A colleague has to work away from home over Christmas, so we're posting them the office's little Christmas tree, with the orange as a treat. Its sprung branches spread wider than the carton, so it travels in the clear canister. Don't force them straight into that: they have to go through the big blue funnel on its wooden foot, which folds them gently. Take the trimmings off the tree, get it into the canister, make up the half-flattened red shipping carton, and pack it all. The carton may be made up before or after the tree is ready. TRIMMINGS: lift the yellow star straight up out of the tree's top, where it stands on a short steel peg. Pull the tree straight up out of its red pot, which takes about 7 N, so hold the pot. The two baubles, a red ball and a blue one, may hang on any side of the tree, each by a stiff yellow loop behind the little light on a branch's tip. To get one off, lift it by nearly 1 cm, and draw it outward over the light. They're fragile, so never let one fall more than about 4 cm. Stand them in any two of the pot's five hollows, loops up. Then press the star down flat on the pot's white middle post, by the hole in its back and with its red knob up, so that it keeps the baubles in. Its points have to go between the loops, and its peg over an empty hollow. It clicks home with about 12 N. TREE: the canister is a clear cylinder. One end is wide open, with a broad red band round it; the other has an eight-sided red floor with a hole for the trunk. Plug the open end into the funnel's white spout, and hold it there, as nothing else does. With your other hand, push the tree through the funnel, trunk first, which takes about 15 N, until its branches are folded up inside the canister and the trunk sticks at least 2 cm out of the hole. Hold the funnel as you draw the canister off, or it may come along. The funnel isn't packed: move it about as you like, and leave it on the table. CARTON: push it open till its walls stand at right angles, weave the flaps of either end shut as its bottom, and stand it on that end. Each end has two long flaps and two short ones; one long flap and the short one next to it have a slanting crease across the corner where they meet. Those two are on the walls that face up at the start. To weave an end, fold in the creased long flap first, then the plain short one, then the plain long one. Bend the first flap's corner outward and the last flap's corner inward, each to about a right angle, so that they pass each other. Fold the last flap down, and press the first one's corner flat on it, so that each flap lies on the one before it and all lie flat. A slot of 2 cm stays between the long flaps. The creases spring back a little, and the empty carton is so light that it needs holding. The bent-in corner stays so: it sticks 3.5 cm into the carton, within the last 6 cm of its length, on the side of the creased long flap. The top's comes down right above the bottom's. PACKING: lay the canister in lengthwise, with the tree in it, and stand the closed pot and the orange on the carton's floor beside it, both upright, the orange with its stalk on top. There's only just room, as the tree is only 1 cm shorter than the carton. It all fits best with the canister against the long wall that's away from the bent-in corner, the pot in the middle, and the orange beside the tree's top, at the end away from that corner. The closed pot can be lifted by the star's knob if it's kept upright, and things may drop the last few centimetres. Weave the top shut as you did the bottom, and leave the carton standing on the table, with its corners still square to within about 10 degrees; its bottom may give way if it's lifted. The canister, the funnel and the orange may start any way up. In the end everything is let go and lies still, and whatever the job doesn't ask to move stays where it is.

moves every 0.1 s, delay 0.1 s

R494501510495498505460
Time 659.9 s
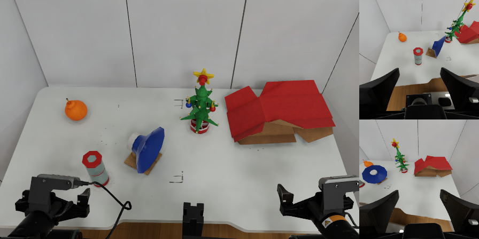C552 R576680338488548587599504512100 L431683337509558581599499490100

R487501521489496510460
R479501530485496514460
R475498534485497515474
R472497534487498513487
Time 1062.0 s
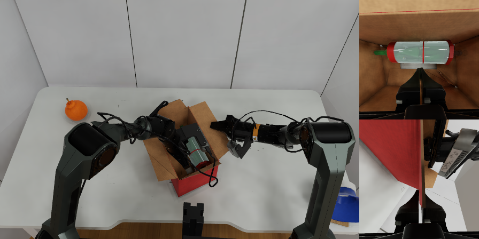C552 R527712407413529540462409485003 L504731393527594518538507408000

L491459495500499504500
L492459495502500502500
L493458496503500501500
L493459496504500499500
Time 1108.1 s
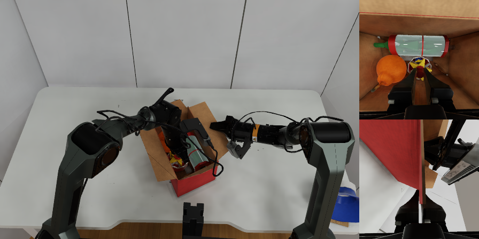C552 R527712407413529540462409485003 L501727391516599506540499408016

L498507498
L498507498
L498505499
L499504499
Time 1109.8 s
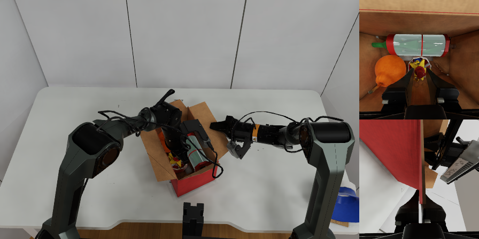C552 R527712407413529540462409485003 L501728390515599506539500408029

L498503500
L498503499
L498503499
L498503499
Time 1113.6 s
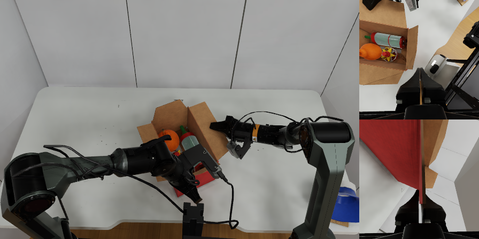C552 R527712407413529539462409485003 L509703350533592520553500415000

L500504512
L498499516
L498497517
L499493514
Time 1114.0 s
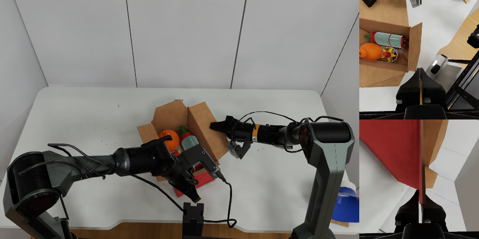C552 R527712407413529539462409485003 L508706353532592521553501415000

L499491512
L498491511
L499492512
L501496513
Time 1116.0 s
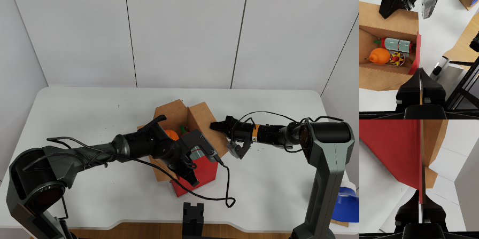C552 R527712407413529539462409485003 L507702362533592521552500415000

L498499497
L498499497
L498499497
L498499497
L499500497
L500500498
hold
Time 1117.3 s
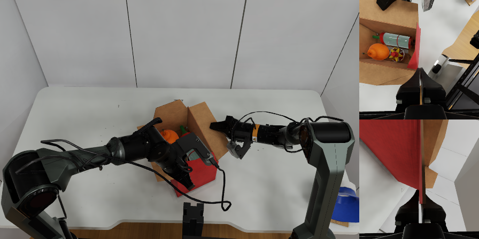C552 R527712407413529539462409485003 L503703359531593519553500415000

L485509508501495499500
L493510511502495499500
L503506513502497498500
L509504514
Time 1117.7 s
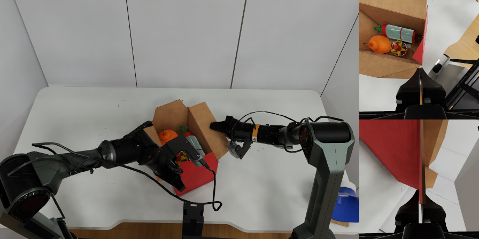C552 R527712407413529539462409485003 L497706360530593521557500418000

L509505515
L509505516
L510505517
L511505516
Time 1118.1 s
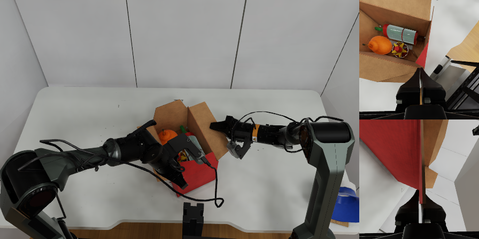C552 R527712407413529539462409485003 L499708362530593521559500419000

L513505515
L516504515
L518503514502500497500
L519503512502500497500
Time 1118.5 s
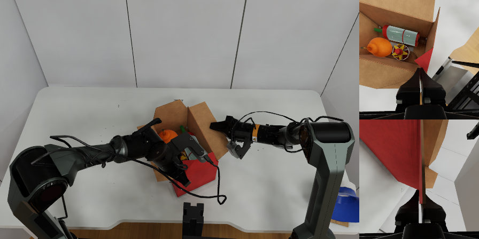C552 R527712407413529539462409485003 L500711365529594521559500419000

L515501510502500497500
L511499508
L504495505
L499490504
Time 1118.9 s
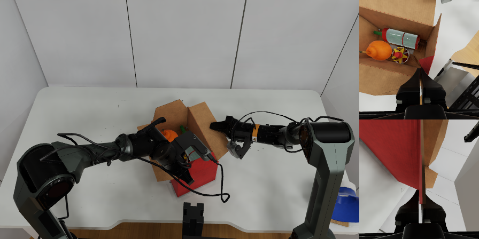C552 R527712407413529539462409485003 L503712367529593521559500419000

L497490503
L496491500
L494495498
L492498497
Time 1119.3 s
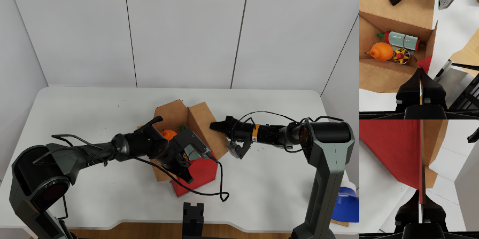C552 R527712407413529539462409485003 L503709367531592523559500419000

L494499498
L497500500
L499500500
L499500501
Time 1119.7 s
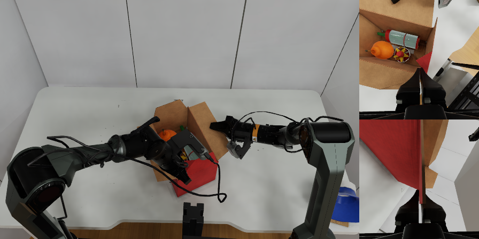C552 R527712407413529539462409485003 L501708366531592523559500419000

hold
L492495498497498499500
L485491496495495498500
L483494495492490494500
L485500496489486492500
L488504497487484490500
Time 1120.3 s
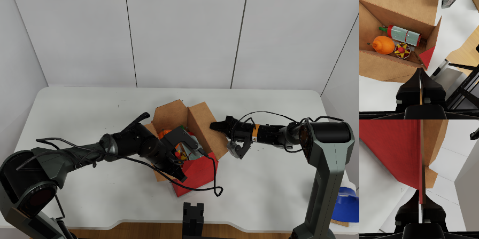C552 R527712407413529539462409485003 L497706365533592520565493424000

L491504498487483489500
L493503499488483489500
L495502500489483488500
L495501502489482488500
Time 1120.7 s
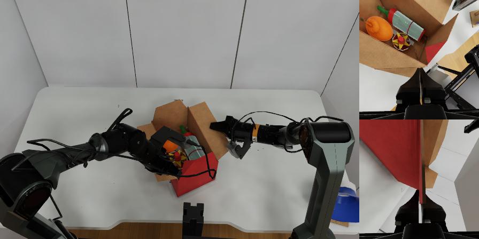C552 R527712407413529539462409485003 L493708363538592513575477438000

L495501502490482488500
L495501502490481488500
L495501503490481489500
L494502503490481489500
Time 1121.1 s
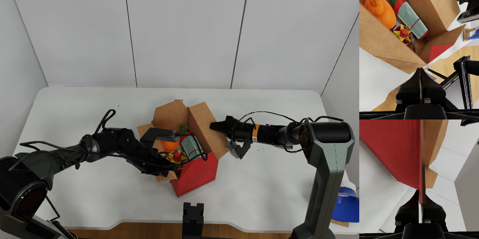C552 R527712407413529539462409485003 L491709362547588509583459462000

L494502503490481489500
L493502503491481489500
L493502503491480489500
L492502503491480490500
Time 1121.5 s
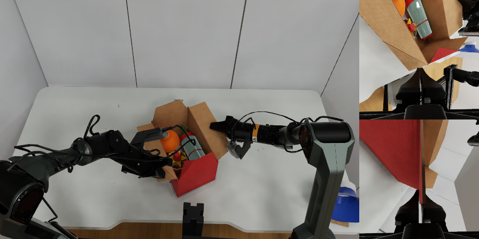C552 R527712407413529539462409485003 L489710361555583509583446486000

L491503503491480490500
L490504503492481491500
L490506503493482492500
L495509507496489495500
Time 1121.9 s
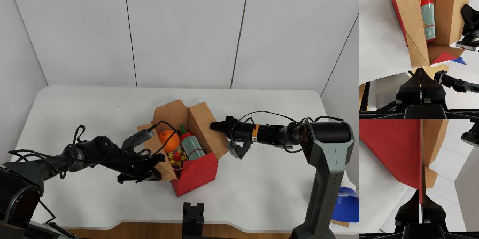C552 R527712407413529539462409485003 L486711360561579511578438508000

L499513510499494497500
L502514512
L501516510
L501515510
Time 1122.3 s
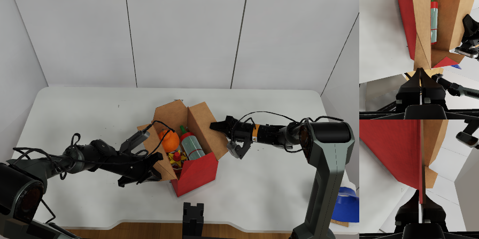C552 R527712407413529539462409485003 L486714361564576514574435518000

L501515511
L502515511
L504514512
L505513512
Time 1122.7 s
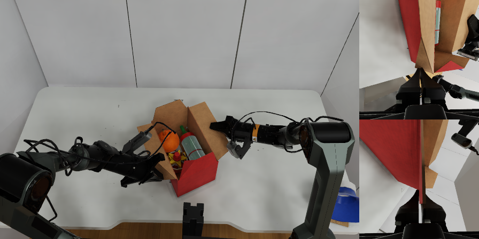C552 R527712407413529539462409485003 L487718363564576514573435518000

L506512513
L505507511
L503503510
L498495505
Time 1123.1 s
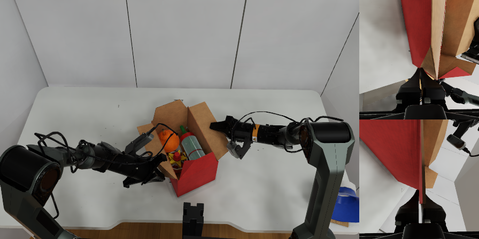C552 R527712407413529539462409485003 L488722365563576514574435520000

L493489502
L489485498
L488485493
L491492493
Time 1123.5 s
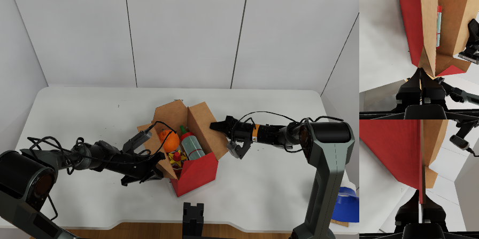C552 R527712407413529539462409485003 L486718365563576517574435518000

L495498495
L498501497
L499501498
L499501499
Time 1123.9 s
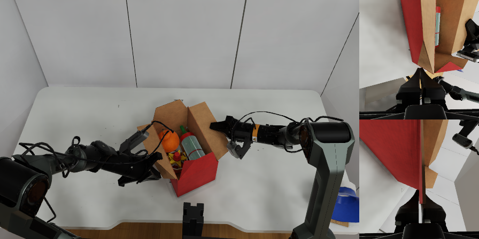C552 R527712407413529539462409485003 L485717364563576517574435519000

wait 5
L486495502501500500500
L474490505502498499500
L470489516503497498500
L472491525503496498500
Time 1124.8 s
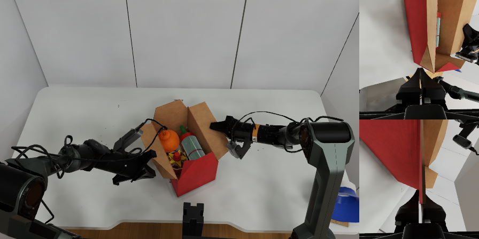C552 R527712407413529539462409485003 L480715365563575518573434520000

L480493525503497498500
L484495531503499498500
L484498536502500498500
L488500532
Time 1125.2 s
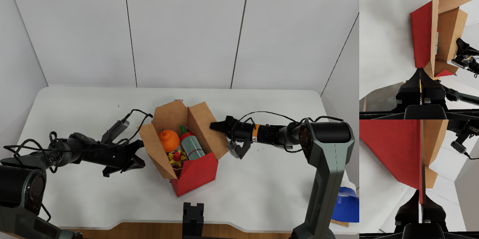C552 R527712407413529539462409485003 L472713374564573523570432522000

L489503535501502498500
L490506538501503498500
L493505531501504498500
L499507525501505498500
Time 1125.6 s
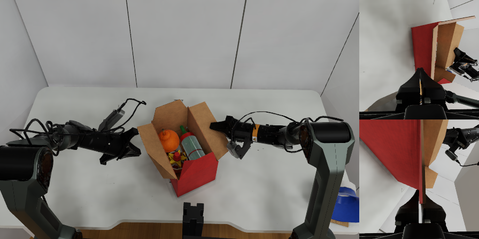C552 R527712407413529539462409485003 L468715385566572522569430522000

L504510521500507498500
L508505516500506498500
L509498510501504499500
L509493506
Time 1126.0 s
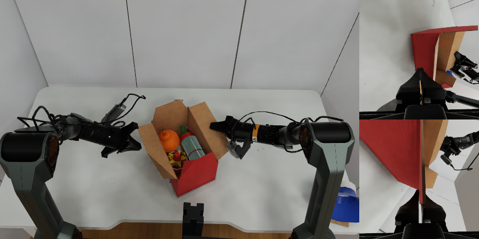C552 R527712407413529539462409485003 L469717391568571518568429519000

L510491505
L512485506
L513479506
L515475507
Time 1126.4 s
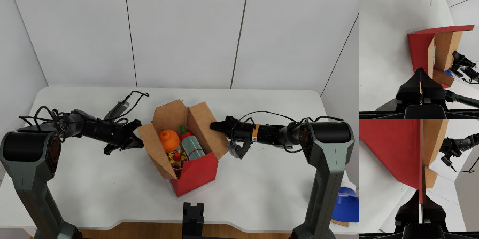C552 R527712407413529539462409485003 L471715392568571517568429518000

L516475507
L518476508
L520478509
L523481510
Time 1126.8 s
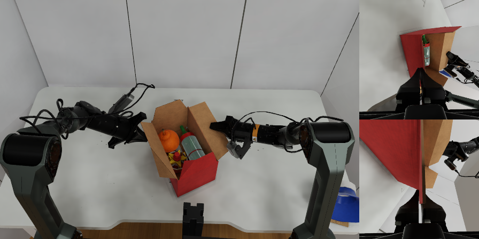C552 R527712407413529539462409485003 L476709394568571517569430518000

L524483511
L517488508
L517494509
L517498510
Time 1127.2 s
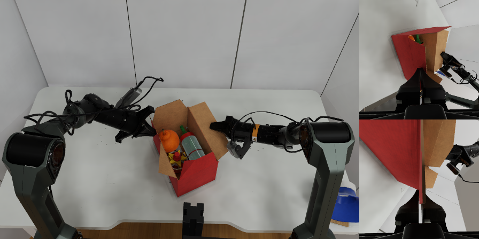C552 R527712407413529539462409485003 L481704396569571517569430518000

L517499511
L513499509
L511500508
L510501508
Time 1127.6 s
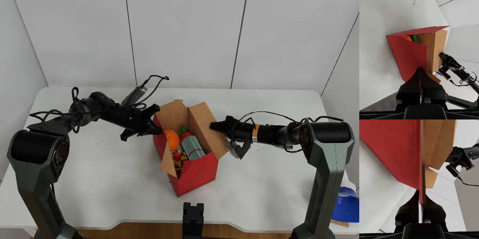C552 R527712407413529539462409485003 L485704397569571516569429518000

L511502509
L512503509
L512503509
L511502508
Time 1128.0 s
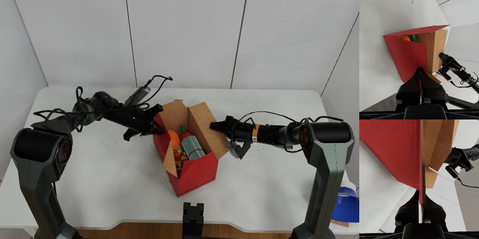C552 R527712407413529539462409485003 L487705398569571515569430517000

L508501507
L506500506
L505499506
L505499506
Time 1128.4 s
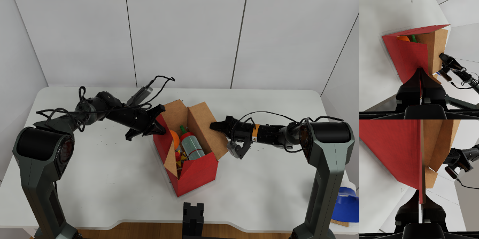C552 R527712407413529539462409485003 L488706398568571515569430517000

L505499506
L505499506
L505499506
L504499505
L503498504
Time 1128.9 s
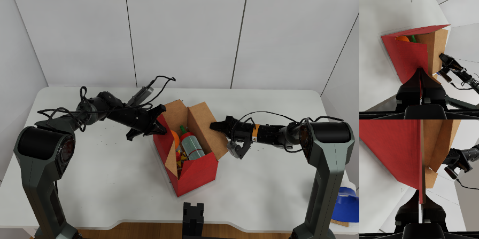C552 R527712407413529539462409485003 L489706398568571515569430517000

L501498503
L501499502
L500499502
hold
L500499502
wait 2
L506505503
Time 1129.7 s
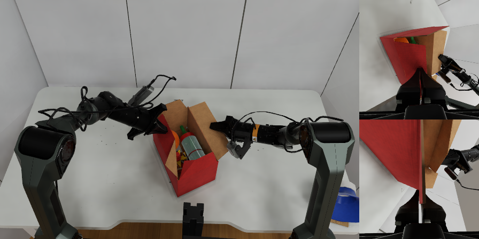C552 R527712407413529539462409485003 L490706399569571516569429517000

L511511505
L512517505
L511521505
L507521503
